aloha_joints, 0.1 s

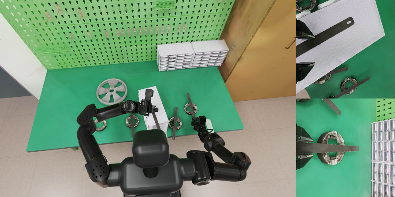R joints 11 -63 32 -96 -62 -7 -17, 455 -402 43, 86 4 -50, 4 -100 0, 23. L joints -84 30 -90 -104 143 26 62, 460 -50 258, 37 -33 -87, -34 -92 20, 46. Camera -119 5 1371, 52 -2 -85, -6 -100 -2
[-1.459, 0.518, -1.573, -1.816, 2.498, 0.452, 1.076, 0.42, 0.187, -1.097, 0.560, -1.671, -1.087, -0.122, -0.304, 0.22]

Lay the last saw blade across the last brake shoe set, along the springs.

[-1.433, 0.480, -1.558, -1.865, 2.642, 0.303, 1.236, 0.43, 0.187, -1.098, 0.560, -1.671, -1.087, -0.122, -0.304, 0.00]
